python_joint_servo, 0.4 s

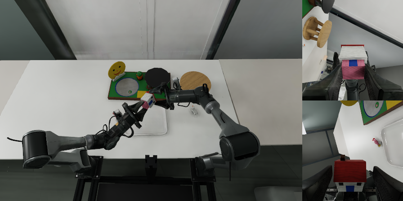R joints 15 82 -53 78 59 -4, 274 -40 259, 20 90 -39, -26 -34 -90, 73. L joints -65 74 -20 -28 -57 -102, 226 17 256, 74 -67 5, 25 34 91, 38. Camera -137 -21 907, 52 0 -86, 0 -100 0
right.servo_j([0.254, 1.431, -0.922, 1.359, 1.027, -0.072])
right.gripper.move(0.073)
left.servo_j([-1.137, 1.291, -0.348, -0.486, -0.993, -1.775])
left.gripper.move(0.038)

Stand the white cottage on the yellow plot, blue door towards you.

right.servo_j([0.280, 1.456, -0.938, 1.388, 1.009, -0.094])
left.gripper.move(0.025)
